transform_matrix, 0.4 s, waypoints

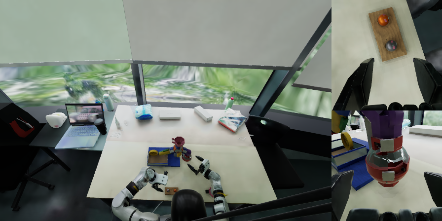R 392 -92 65, 66 75 -7, 74 -67 -6, 81. L 221 93 56, -16 -56 -82, -97 26 1, 44. Camera -73 66 1016, 70 4 -71, 6 -100 0
right matrix: 0.090 0.743 0.663 0.392 0.010 -0.666 0.746 -0.092 0.996 -0.060 -0.067 0.065; gripper: 0.081
left matrix: -0.210 -0.965 -0.155 0.221 -0.789 0.261 -0.557 0.093 0.578 0.006 -0.816 0.056; gripper: 0.044

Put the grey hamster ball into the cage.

right matrix: 0.090 0.744 0.662 0.392 0.010 -0.666 0.746 -0.092 0.996 -0.060 -0.067 0.066; gripper: 0.082
left matrix: -0.208 -0.967 -0.145 0.218 -0.789 0.253 -0.560 0.068 0.578 -0.002 -0.816 0.020; gripper: 0.033
